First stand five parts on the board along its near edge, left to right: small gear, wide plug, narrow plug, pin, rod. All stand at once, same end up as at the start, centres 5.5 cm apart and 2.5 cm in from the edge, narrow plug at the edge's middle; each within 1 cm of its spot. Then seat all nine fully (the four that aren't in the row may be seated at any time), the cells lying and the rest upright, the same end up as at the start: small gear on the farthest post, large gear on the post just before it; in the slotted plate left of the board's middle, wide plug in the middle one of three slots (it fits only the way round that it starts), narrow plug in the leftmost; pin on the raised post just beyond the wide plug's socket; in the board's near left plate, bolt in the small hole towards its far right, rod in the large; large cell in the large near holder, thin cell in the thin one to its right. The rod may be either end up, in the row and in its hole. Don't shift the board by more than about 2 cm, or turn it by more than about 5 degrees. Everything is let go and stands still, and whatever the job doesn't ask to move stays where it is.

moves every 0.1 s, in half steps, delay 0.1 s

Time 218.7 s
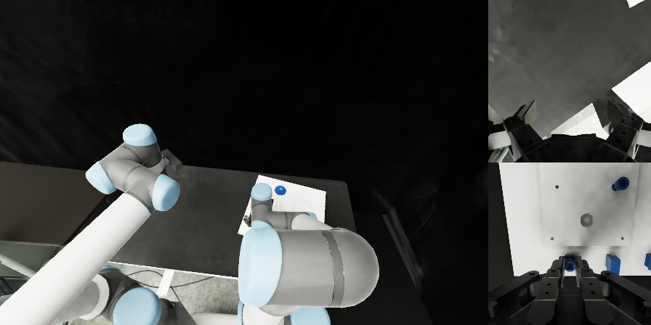C545 R519729369500600499595500470014 L429662367500600502571502430085

R500482500500500500514
R500464500500500500505
R527432492
R551414487
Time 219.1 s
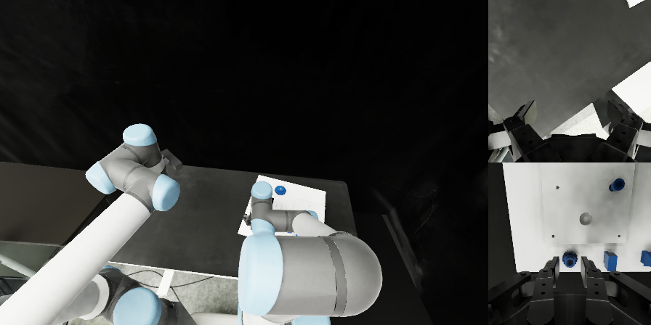C545 R519725368500600499595499470028 L429662367500600502571502430085

R595418474
R615438468
R634464460
R636476460
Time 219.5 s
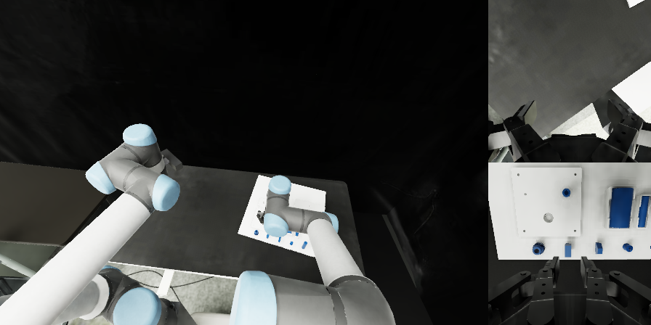C545 R536713364500600499595500470028 L429662367500600502571502430085

R638492458
R638500456
R620516461
R602526465
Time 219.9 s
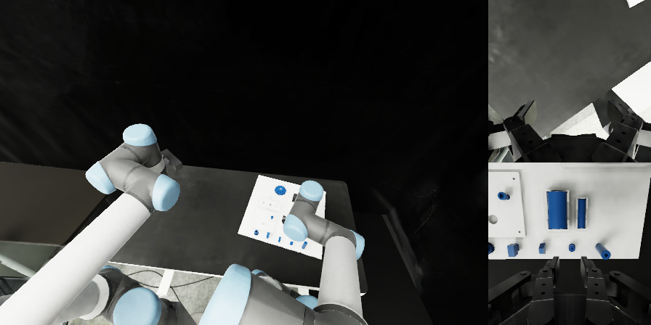C545 R560711356500600499595500470028 L429662367500600502571502430085

R560536479
R531536487
R506524497
R502510496
